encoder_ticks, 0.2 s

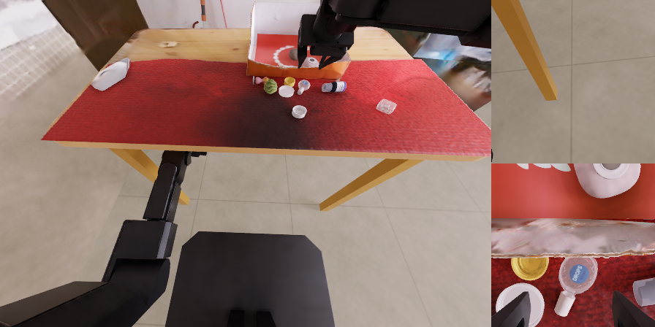R joints -95 27 93 -98 -98 -74 62, 644 -127 72, 39 -3 -92, -6 -100 0, 50. L joints 7 -8 -1 87 0 -1 -33, 618 257 -210, 87 6 -50, -2 -99 -15, 99. Torso joints 200. Base. Camera 219 23 286, 50 2 -86, 4 -100 0
972,2356,3105,931,931,1204,2756,50,2124,1956,2037,3035,2045,2037,1669,99,200,0,0,2048

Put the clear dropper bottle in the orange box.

981,2357,3100,928,931,1196,2746,50,2124,1956,2037,3035,2045,2037,1669,99,200,0,0,2048
